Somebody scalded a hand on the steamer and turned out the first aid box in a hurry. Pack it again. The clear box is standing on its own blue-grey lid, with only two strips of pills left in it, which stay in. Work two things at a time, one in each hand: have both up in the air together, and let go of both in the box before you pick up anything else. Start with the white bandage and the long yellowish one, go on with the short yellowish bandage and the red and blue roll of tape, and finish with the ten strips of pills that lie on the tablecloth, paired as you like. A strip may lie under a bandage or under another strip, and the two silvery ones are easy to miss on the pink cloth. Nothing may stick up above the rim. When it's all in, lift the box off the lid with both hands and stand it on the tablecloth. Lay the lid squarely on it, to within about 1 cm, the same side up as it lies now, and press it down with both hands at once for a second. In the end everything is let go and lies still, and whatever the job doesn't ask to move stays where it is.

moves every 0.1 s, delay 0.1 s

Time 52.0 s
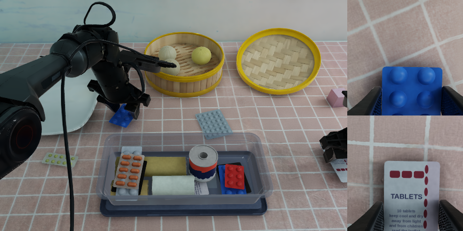C546 R585626339497597522599501511043 L471626374512597522592497461046

R501479506504499499490 L500481501
R501484506504499499490 L500487501
R501484507505499499490 L500487501
R501484507505499499490 L500487501
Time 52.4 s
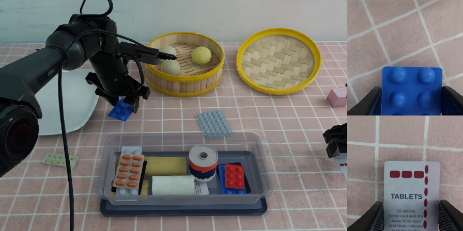C546 R585623339497598522599501511043 L471622375513597522592497461046

R501486506504499499490 L500488502
R501491504 L500491502
R500496501 L500495501
hold
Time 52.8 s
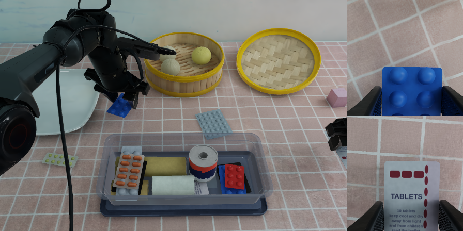C546 R585619341497597526599500512043 L471619375512596524592497462046

hold
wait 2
R483494496 L501489490499499500490
R467488492500501500490 L503476480499497500490
R445481487500503501490 L505474463499494500490
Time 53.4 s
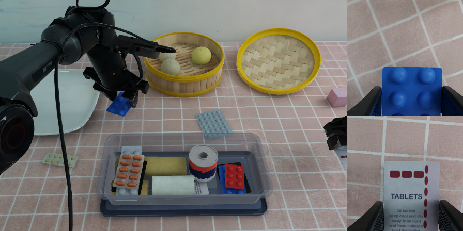C546 R582618341497596526599499513043 L470617374512596524593497463046

R432479482499505501490 L509478450499492500490
R424481480499506501490 L512490436499488500490
R422483480499507501490 L514498429499486500490
R422489482500507501490 L514505427500486499490
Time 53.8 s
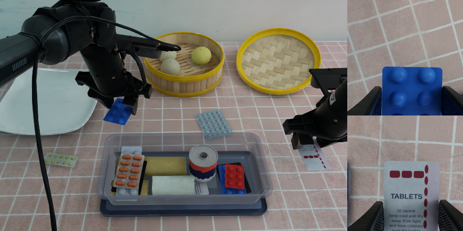C546 R558611335498597526600500510043 L473608356509597524596498473046

R422494482500507501490 L513508429500488499490
R436508485499506500490 L510518447501492499490
R450521488498505499490 L508526463501495499490
R472536493498503499490 L505526482
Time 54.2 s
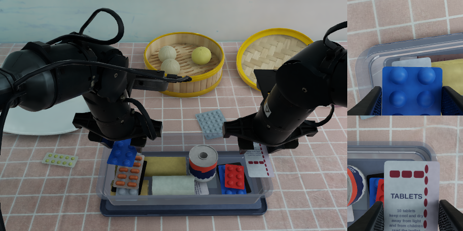C546 R533608330498596527600501504043 L476610334506597524599498485046

R488545498 L502523493
R496540501 L501514499501500500514
R500533501 L501509500500501500506
R501520500500500499514 L501499499
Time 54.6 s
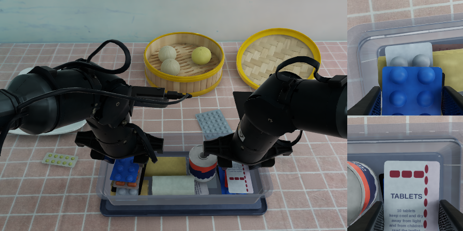C546 R528619329499596527600500503043 L477615331506596526599497487051

R501512500500500499506 L500491498
R501500500 L493478500499504501500
R502490499 L487466503499507501500
R501474502 L473471507499521501500
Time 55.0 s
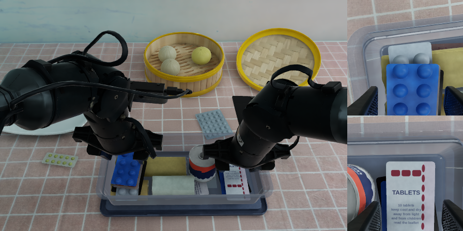C546 R528621329499596527600500502049 L476611331506596526599498485052

R500458506 L462480510498533501500
R497461523499497500540 L458496510497544502500
R494471538499494500540 L460505510497550502500
R494492548498490500525 L465512509497553502500
